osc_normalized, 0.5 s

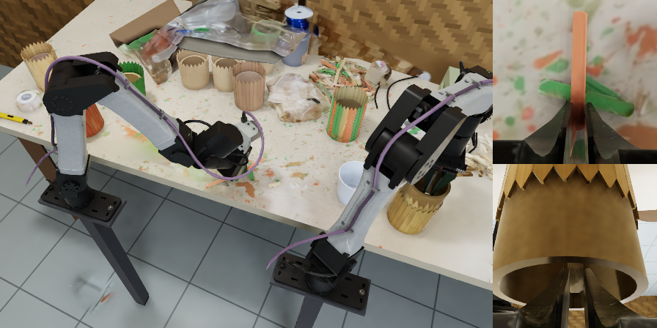R 237 -482 139, -16 1 -99, -10 -100 1, 10. L 235 -41 20, 67 -40 -63, -51 -86 0, 9. Camera -362 -270 852, 58 21 -79, 34 -94 0

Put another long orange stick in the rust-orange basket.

[-0.002, 0.000, 0.023, -0.007, -0.020, 0.000, 0.43, 0.000, 0.113, 0.326, 0.001, 0.024, 0.049, 1.00]
